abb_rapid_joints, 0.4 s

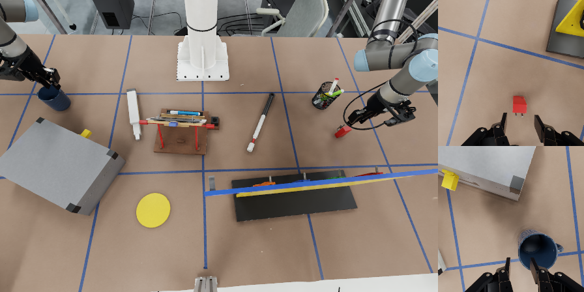R joints 44 -123 121 -52 118 64, 257 -603 129, -1 0 -100, -14 -99 0, 40. L joints -62 -86 -101 -110 -129 307, 453 614 117, 0 0 -100, 24 -97 0, 54. Camera 849 3 804, -41 7 -91, 6 100 5
T_ROB_R: MoveAbsJ [43.7,-123.2,120.9,-52.5,118.1,63.6], vmax, fine, tool0;
T_ROB_R: g_MoveTo 39.9;
T_ROB_L: MoveAbsJ [-62.0,-85.9,-101.3,-109.9,-128.8,307.2], vmax, fine, tool0;
T_ROB_L: g_MoveTo 53.9;

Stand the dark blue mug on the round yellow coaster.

T_ROB_R: MoveAbsJ [38.2,-119.7,113.0,-45.6,114.4,69.1], vmax, fine, tool0;
T_ROB_R: g_MoveTo 34.1;
T_ROB_L: MoveAbsJ [-62.0,-85.9,-101.3,-109.9,-128.7,307.2], vmax, fine, tool0;
T_ROB_L: g_MoveTo 53.7;
